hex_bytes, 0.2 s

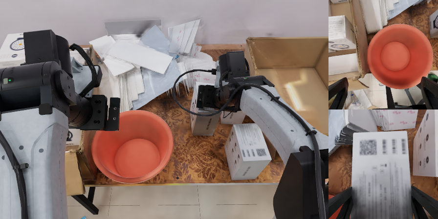R 152 553 450, -14 83 54, 98 18 -2, 79. L -161 406 282, 1 89 46, 100 -1 -2, 98. Camera 720, 0 80 60, 100 0 0

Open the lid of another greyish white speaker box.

81D8187D68DF8078A038A800800800800800800000
